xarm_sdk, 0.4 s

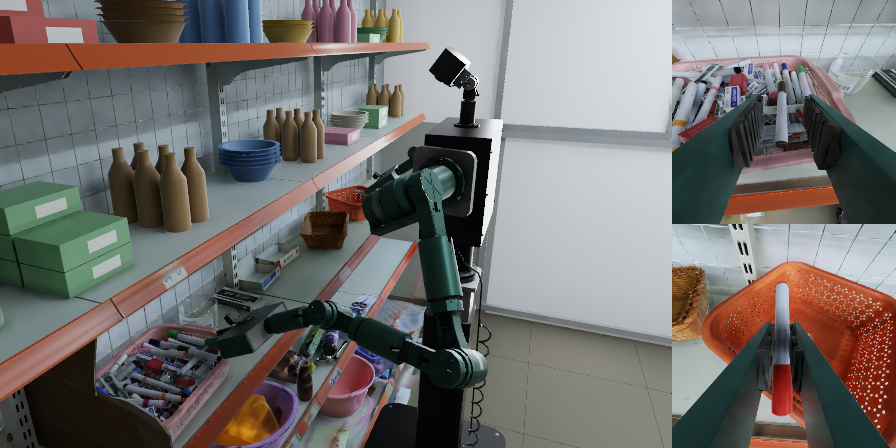R 458 -717 133, 80 2 -60, 7 -100 6, 13. L 396 579 136, 89 -6 -45, -7 -100 0, 32. Camera -225 1396 779, 35 -87 -34, -93 -37 0
right.set_servo_cartesian([457.6, -717.2, 133.5, 174.1, -52.9, 8.9])
right.set_gripper_position(137)
left.set_servo_cartesian([396.2, 579.2, 136.2, -179.6, -63.2, -4.4])
left.set_gripper_position(339)

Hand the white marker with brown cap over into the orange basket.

right.set_servo_cartesian([459.2, -735.7, 135.6, 176.2, -53.3, 4.3])
right.set_gripper_position(0)
left.set_gripper_position(342)
